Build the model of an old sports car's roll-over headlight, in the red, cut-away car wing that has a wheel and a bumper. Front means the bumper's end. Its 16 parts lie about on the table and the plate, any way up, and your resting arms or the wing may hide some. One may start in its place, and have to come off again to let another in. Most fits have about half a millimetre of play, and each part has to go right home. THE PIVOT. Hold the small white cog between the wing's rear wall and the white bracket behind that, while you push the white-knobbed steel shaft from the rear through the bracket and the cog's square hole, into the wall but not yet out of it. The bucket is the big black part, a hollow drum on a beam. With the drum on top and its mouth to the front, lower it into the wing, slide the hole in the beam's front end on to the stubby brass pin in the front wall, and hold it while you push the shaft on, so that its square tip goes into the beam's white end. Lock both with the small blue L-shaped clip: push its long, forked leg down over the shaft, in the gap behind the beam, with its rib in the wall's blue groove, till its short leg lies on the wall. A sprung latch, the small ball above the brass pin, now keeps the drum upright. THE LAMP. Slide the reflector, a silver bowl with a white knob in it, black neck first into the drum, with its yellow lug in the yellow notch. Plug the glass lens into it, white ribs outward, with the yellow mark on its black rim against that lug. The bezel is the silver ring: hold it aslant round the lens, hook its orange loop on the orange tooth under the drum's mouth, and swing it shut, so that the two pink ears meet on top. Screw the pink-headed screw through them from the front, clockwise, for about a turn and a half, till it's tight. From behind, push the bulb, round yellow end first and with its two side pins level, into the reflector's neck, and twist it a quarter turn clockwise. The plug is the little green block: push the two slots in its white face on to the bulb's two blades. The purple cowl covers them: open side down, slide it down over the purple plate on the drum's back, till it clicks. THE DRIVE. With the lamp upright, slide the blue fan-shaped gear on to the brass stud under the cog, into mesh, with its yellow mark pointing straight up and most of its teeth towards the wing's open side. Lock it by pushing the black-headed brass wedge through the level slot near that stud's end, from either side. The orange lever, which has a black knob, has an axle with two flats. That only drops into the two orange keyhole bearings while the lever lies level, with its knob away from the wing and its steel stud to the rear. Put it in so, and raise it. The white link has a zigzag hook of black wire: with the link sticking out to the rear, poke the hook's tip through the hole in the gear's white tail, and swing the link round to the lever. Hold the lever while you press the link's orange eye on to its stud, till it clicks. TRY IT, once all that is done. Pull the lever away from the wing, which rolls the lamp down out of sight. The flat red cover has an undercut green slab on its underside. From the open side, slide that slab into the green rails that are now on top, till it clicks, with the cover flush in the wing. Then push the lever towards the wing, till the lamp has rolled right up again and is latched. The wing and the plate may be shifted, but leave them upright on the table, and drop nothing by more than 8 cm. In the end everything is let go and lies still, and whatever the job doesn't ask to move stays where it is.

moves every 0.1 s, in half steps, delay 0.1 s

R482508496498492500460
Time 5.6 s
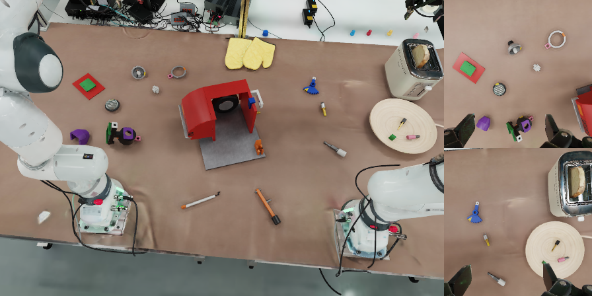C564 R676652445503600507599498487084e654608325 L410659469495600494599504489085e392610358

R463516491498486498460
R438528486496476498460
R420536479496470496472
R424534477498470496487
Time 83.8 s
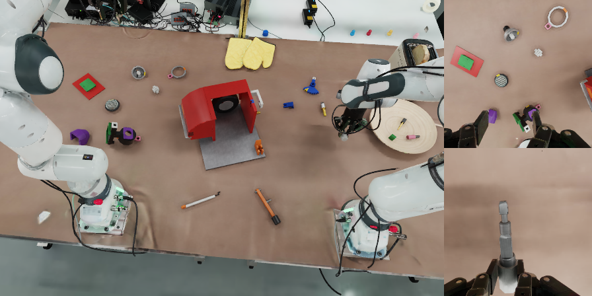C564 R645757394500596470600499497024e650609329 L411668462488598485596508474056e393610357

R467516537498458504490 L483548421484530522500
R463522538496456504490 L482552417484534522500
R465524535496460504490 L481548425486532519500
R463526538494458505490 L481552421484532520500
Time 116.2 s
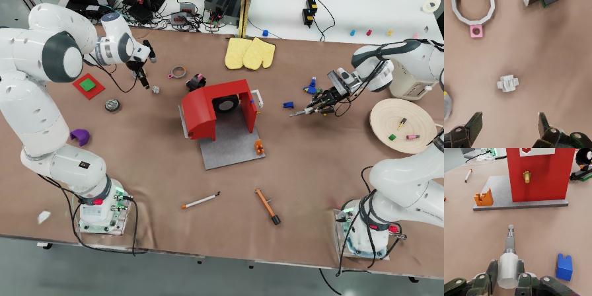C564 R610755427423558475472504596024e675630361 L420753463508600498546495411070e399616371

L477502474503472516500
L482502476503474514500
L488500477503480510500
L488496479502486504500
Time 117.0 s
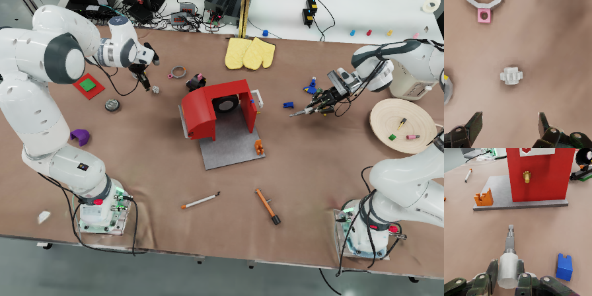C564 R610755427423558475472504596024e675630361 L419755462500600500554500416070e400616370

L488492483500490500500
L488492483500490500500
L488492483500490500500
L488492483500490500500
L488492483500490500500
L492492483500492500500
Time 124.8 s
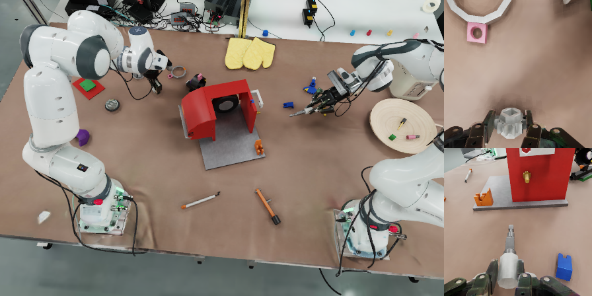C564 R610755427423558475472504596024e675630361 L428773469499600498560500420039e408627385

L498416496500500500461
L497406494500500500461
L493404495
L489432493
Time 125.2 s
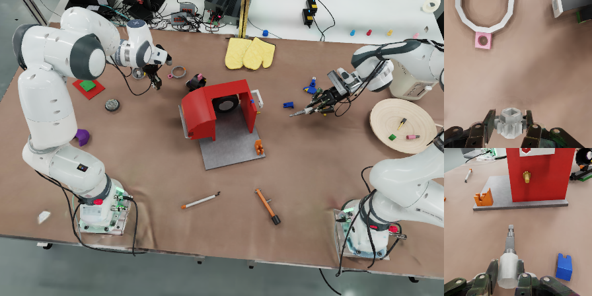C564 R610755427423558475472504596024e675630361 L430762470500600497559498420039e407624381

L487460493
L485484491
L485496491
L485500491
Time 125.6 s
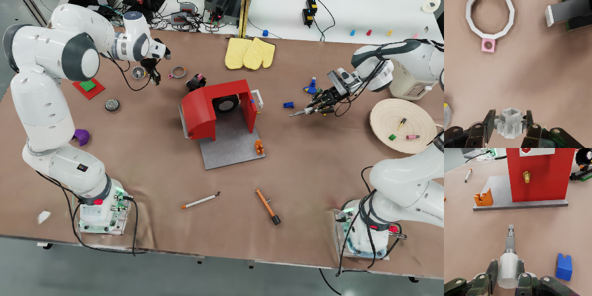C564 R610755427423558475472504596024e675630361 L430757470501600498560497420039e405622378

L485498491
L485498491
L485498493
L485498493
L485498493
L485498493
L485498493
L485498493
L489496495
L496494496
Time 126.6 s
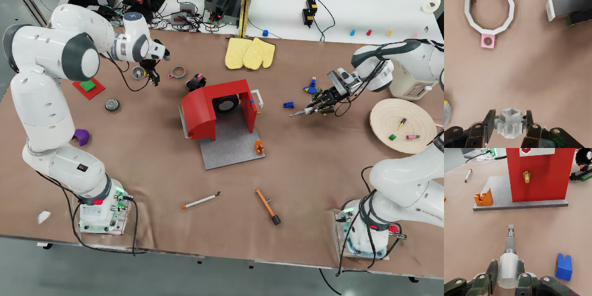C564 R610755427423558475472504596024e675630361 L429758469500600497559498419039e405622378

L500492498
L500492498
L502494498
L502496498
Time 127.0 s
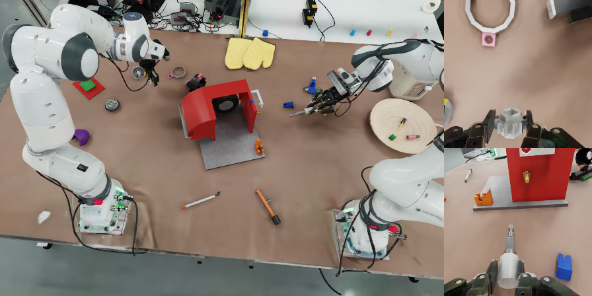C564 R610755427423558475472504596024e675630361 L428758469499600497559499419039e405621378

hold
hold
hold
hold
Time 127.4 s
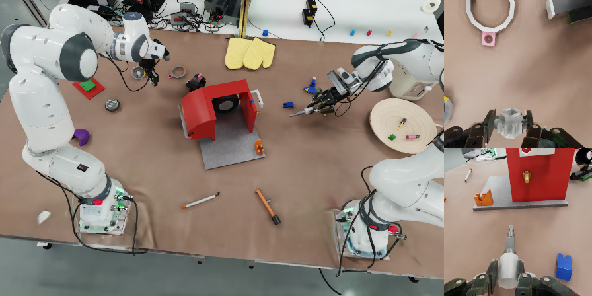C564 R610755427423558475472504596024e675630361 L428757469499600498559499419039e405621377

hold
hold
hold
hold
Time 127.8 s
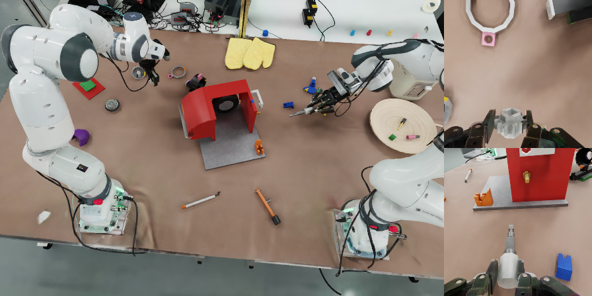C564 R610755427423558475472504596024e675630361 L428757469499600498559499420039e405621377

hold
hold
R492492501494500499490 L506480497500504500490
R484486501486500497490 L510460495498508502490
R474478502478502496490 L529440485498514502490
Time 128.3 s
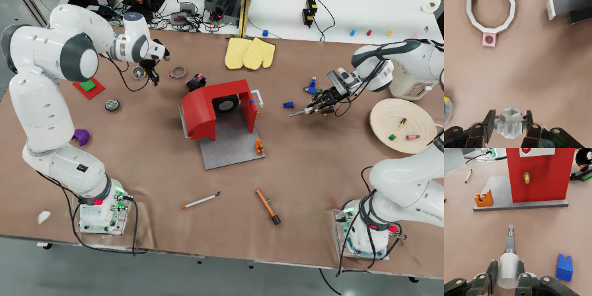C564 R610754426422557474472506596024e675630361 L429756469498600499559500419039e405620376

R466474503473502494490 L544424474496516502490
R466478503475500494490 L549424469494514501490
R466480503473500492490 L559426462494514501490
R466482503471500493490 L561432460494514503490
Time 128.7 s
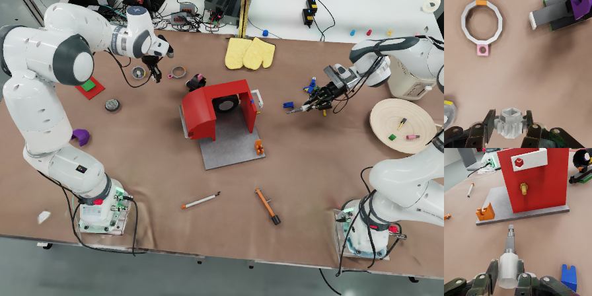C564 R604749427422554468474519595024e673630362 L435746466498600499552501415039e404617371

R466482503467500493490 L564436458494514503490
R466482505467500493490 L570440457494512503490
R465486507465500493490 L574444457494510503490
R465490509465502495490 L576444457494510503490
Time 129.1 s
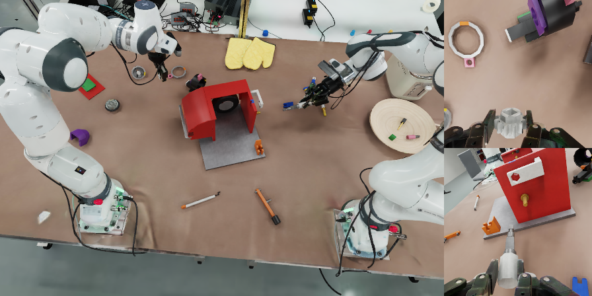C564 R599743426423551462476533591024e671630363 L444739461497600499547500412039e404615366

R475500508474500496490 L557458469494508503490
R475502508476500496490 L558460471494508503490
R473498509474500496490 L561460468494508503490
R467492509469500495490 L571458463494508503490
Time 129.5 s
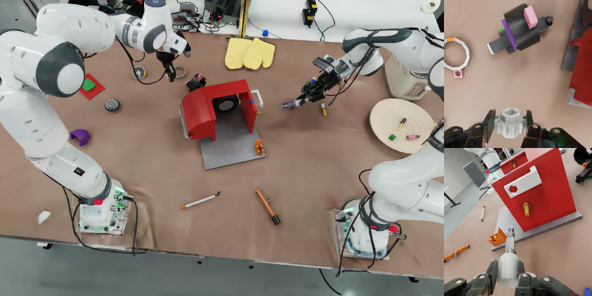C564 R594739426424546455478547586024e669632365 L455733455496600498543500410039e405613362

R473498511476500496490 L560464470496506502490
R471498511476500496490 L563462468496506502490
R469498509472502497490 L565462468496506502490
R465494509467502495490 L573460463496506502490
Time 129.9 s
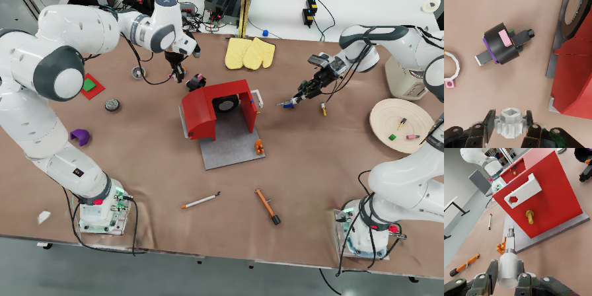C564 R590736426424543451480557580024e668634368 L464729450496600498541500409039e406613360

R471500511476502496490 L560466470496506502490
R467502511480502498490 L563466468496506504490
R463502509482502500490 L565466466496506504490
R459498508482502500490 L575464461496506502490
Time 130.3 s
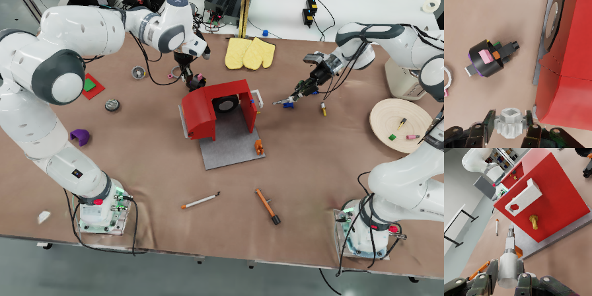C564 R586733426425539446482566573024e667636370 L473725445495600498538500408039e407613359

R463500509486502501490 L562470470496506502490
R463504507490502503490 L565472470496506502490
R465506507494504505490 L569474469494506503490
R464508505494504505490 L579472465494506503490
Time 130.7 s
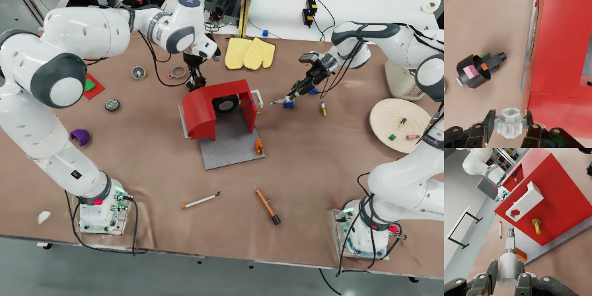C564 R582732426426537444482570569024e666637371 L483721440495600499536501407039e409613358

R469510507496504504490 L568480474494504503490
R475512508496504502490 L574484473496504504490
R479512510496504502490 L578488473496506504490
R483512512496504502490 L590488470494506505490
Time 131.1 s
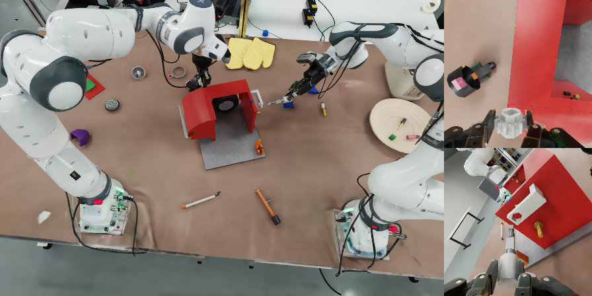C564 R580732425426536443482570569024e665637371 L492717434495600500534501406039e411613357

R483512512498506502490 L576492477494506503490
R485512511498506502490 L580494476494504503490
R485512511498506502490 L582494476494504503490
R485512511498504502490 L590492470494506503490
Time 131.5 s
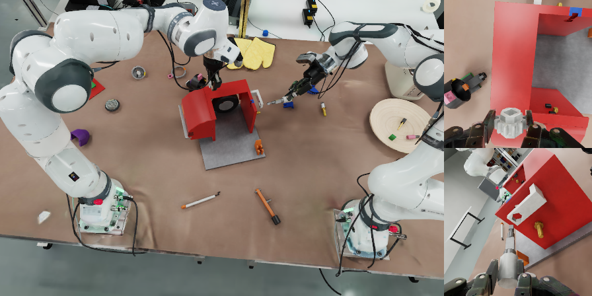C564 R580732425426536443482570569024e665637371 L503715428496600500531501405039e415614357

R485512511498504502490 L576494477494506505490
R485512511498504502490 L580496474494506505490
R485512511498504502490 L584498472494504503490
R485512511498504502490 L594498469494504503490
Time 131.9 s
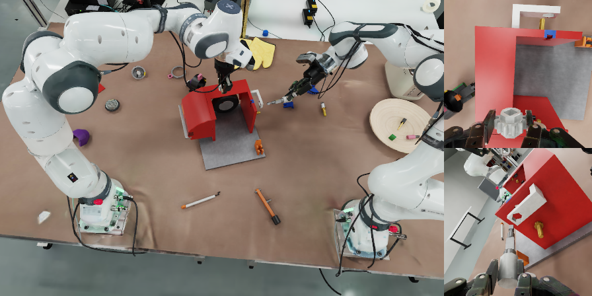C564 R580732425426536443482570569024e665638371 L512713423495600500529502404039e418616358

R485512513498506502490 L578500475494504503490
R487510511 L580502474494504503490
R493506509 L584504472494504503490
R497502506 L593504467494504503490
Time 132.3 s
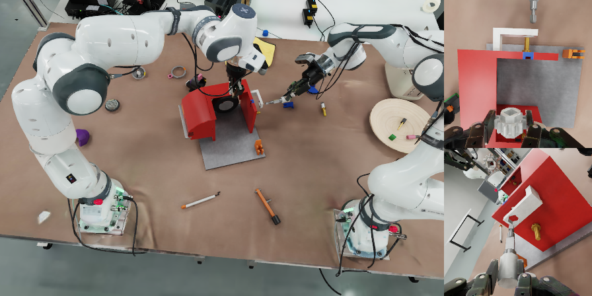C564 R578733426425535444482571568024e665639372 L523712418496600501528502404039e423619359

R498500504 L578504475494504503490
R498500504 L582510472494504503490
L584514472494504503490
L593518467496504500490
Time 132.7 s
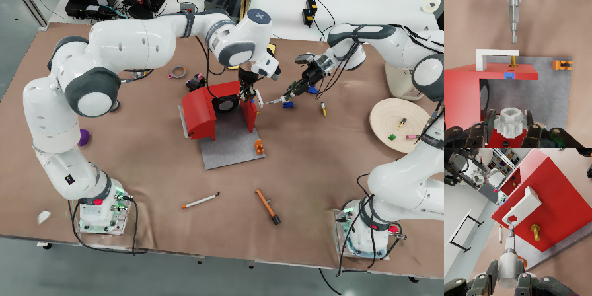C564 R578733426424535445482571568024e665639373 L533712413496600501526502403039e429622361

L576516475494504501490
L578524475494504501490
L580530474494502501490
L588534470494502501490
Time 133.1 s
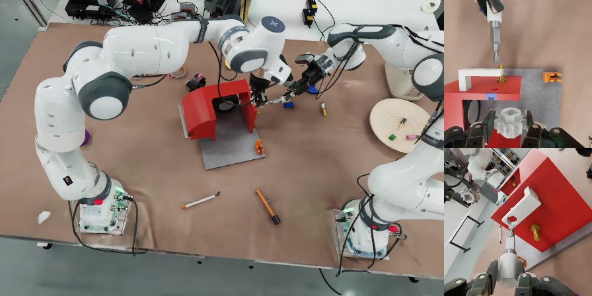C564 R578733426424535445483571568024e665639373 L544714407497600502524502403039e436627361

L572530475
L560548480494502501490
L547558490494502499490
L534554497
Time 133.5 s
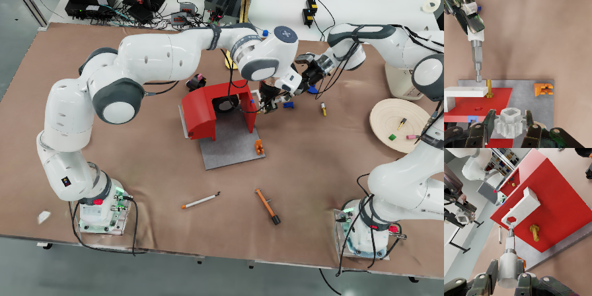C564 R578733426424535445483571569024e665639373 L552719403497600502523502403039e441632362

L525546506
L515538513
L508536517
L502536520
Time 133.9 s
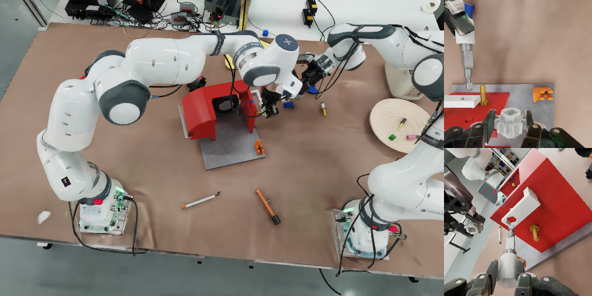C564 R578733426424535445483571569024e665639373 L554725403498600501523502403039e443635363

L500538520
L498536518
L497534516
L499530514
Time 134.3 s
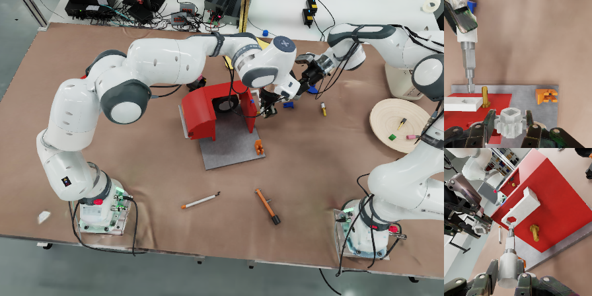C564 R578733426424535445483571569024e665639373 L553728404498600501524502403039e443635364

L499530514
L499530514
L499528514
L501522512
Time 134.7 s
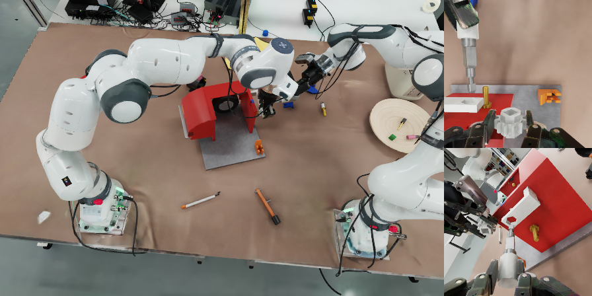C564 R578733426424535445483571569024e665639373 L552730406498600501524502403039e443635365

L503518510
L505514508
L505514508
L505514508
L505512506
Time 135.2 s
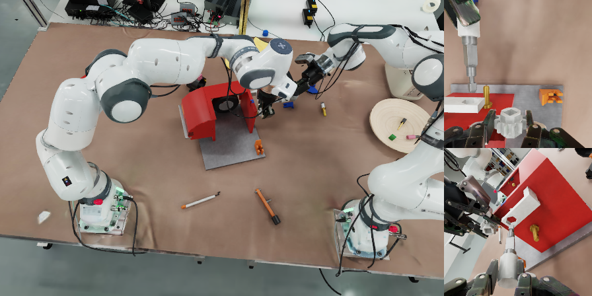C564 R578733426424535445483571569024e665639373 L552731406498600501524502403039e443635365

L506510503
L506510503
L506508503
L506510503
L506510503
L506508503
L506508503
L506508503
L506508503
L506508503
L506508501
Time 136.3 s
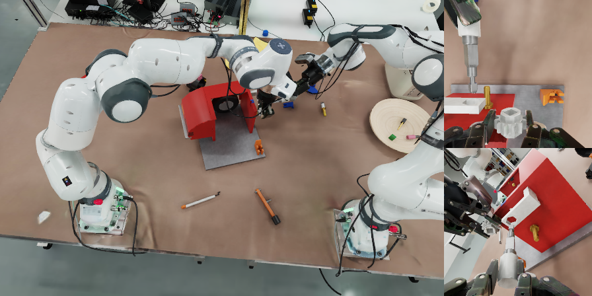C564 R578733426424535445483571569024e665639373 L552732407498600501524501403039e443636365

L508506501
L508502499
L508500497
L508498497
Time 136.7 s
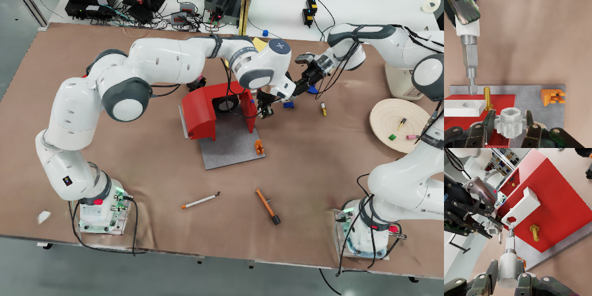C564 R578733426424535445483571569024e665639373 L551733407498600500523501403039e443636366

L508496497
L508496499
L508496499
L508498499
L508498499
L506498499
L506498499
L506498499
L508498497
L508498497
L506498497
L506498499
L506498499
L506498499
L504498498
L504498498
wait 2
R498498500496500500490 L500500500
R496498500494500501490 L498500500
R492496501490500499490 L494502501498498502490
R490494501488500499490 L488504503
